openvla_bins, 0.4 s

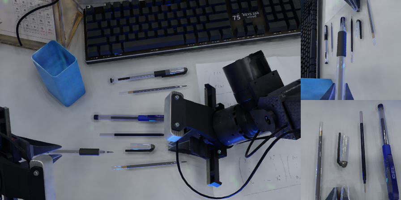R 44 78 768, -72 33 61, 3 -86 51, 7. L -149 81 692, 71 -19 67, 1 97 26, 10. Camera 715, -6 -52 -85

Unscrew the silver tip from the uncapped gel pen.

130 127 130 129 128 129 0 129 127 128 131 129 129 0
